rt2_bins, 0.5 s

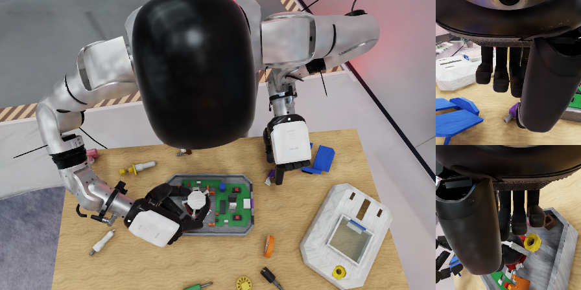R 154 -44 236, -52 68 -51, 80 61 -1, 44, tips 5 82 206, -10 178 199, -14 78 131, -32 80 122, -51 87 115. L 93 168 222, 5 -42 -91, -99 7 -9, 39, tips -56 -90 194, -71 -177 185, -50 -79 119, -66 -79 108, -83 -84 96. Camera 295 -6 895, -39 5 -92, 13 99 0

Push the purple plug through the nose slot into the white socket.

0 128 128 128 128 128 128 206 128 128 128 128 128 128 128 128 128 128 128 128 128 128 128 130 138 124 115 136 192 139 128 128 128 128 128 128 128 128 128 128 128 128 128 128 128
